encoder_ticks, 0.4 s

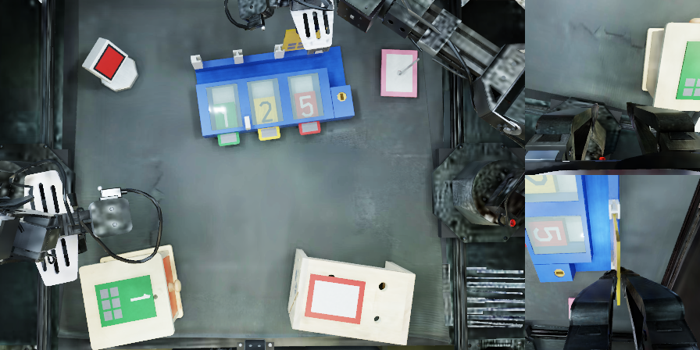R joints -39 25 -20 0 85 -45, 294 -94 150, -1 -1 -100, 99 13 -1, 3. L joints -14 -29 32 0 86 -26, -46 283 205, -1 0 -100, -98 -20 0, 29. Camera -1 1 853, 5 -2 -100, 0 -100 2
1610,2334,1823,2053,3011,1534,3,1892,1713,2411,2049,3031,1751,29

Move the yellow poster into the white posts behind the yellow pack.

1609,2323,1802,2054,3030,1533,0,1892,1713,2411,2049,3031,1751,30
